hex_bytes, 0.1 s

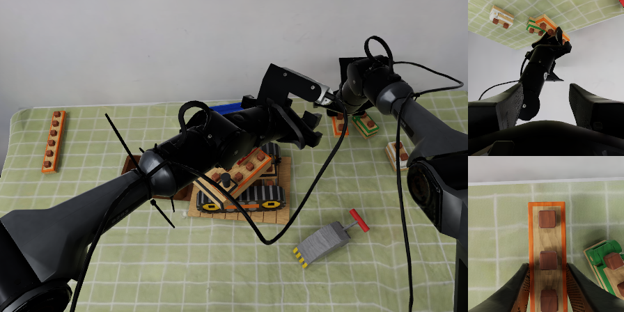R 218 648 533, 0 93 38, 100 0 -2, 31. L 92 465 384, 61 52 60, -74 9 67, 54. Camera 711, -4 84 54, 100 5 0

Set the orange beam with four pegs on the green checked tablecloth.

8547F975880B852805D3C7F98BA8147B78227E673E
